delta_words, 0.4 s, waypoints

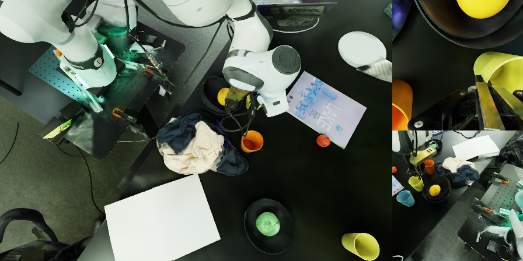R 215 747 337, 5 99 12, 44 -13 89, 4. Camera 835, 0 95 30, 100 0 0

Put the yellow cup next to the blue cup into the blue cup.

R right 5 up 86 away 23 cw 1 close 3
